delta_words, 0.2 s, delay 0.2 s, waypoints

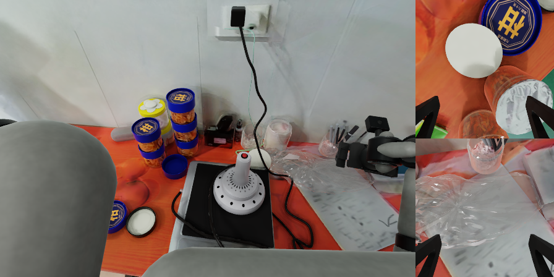R 420 483 372, 17 81 55, 96 -1 -29, 89. L -416 540 270, 28 96 -4, 61 -20 -76, 89. Base. Camera 644, -1 72 70, 100 2 0

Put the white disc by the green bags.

R right 1 tipaway 0 L right 40 down 15 away 25 tipnear 5 cw 4 tipright 1 open 1 B500500500
